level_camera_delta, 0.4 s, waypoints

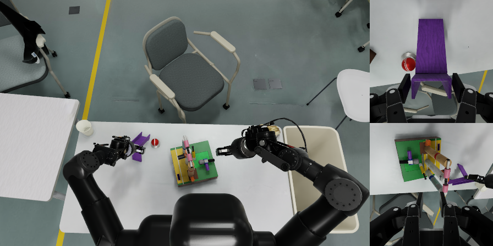R 142 977 307, -41 90 16, -90 -38 -20, 30. L -254 1242 423, 10 91 40, -96 -1 27, 66. Camera 1372, 0 91 41, 100 0 0

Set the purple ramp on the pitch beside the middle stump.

R500500500500500500501 L501500501501500500446
